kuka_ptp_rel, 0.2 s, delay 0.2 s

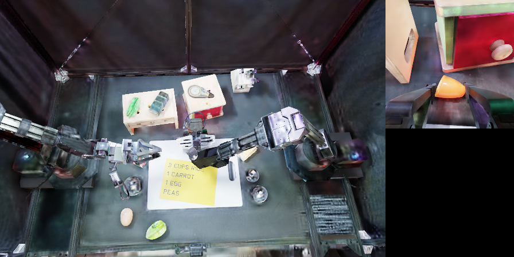R joints 4 39 6 -61 67 129, 137 -12 13, 81 3 -59, 5 -100 2, 40. L joints -7 -21 72 -7 -41 94, -22 116 195, -5 -98 -18, -1 -18 98, 39. Camera -274 16 972, 40 -2 -92, -3 -100 1

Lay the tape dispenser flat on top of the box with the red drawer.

R: PTP_REL {A1 -0.04, A2 0.12, A3 -0.12, A4 -0.06, A5 0.04, A6 0.42}
R: GRIP(35.6)
L: GRIP(39.8)
